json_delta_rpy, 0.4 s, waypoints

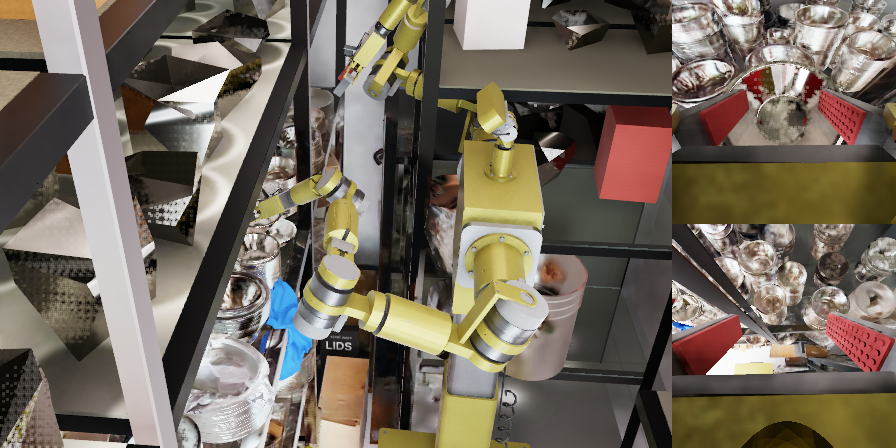R 418 -420 398, 56 1 -83, 0 -100 -1, 83. L 573 -34 223, 60 -50 -62, -64 -77 0, 74. Camera 164 1489 1263, 11 -82 -56, -99 -14 0

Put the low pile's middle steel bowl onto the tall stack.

{"right": {"position": {"x": -0.1, "y": 0.0, "z": 0.3}}, "left": {"position": {"x": 2.6, "y": 11.7, "z": -19.1}, "rotation": {"roll": 0.1, "pitch": -0.1, "yaw": 0.0}, "grip": 1.00}}
